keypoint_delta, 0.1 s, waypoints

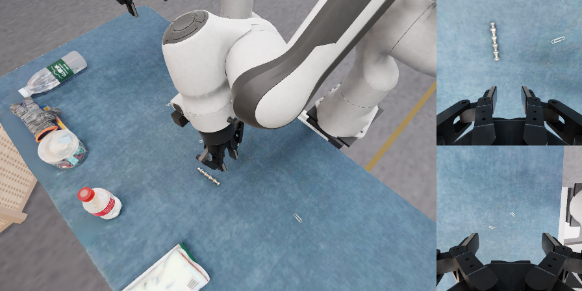R -175 376 597, 4 100 3, 76 -5 65, 85. L 23 523 231, 21 96 -16, 66 -1 75, 34. Camera 661, 0 89 46, 100 0 0

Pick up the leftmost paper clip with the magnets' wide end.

L470542500501499494508499500
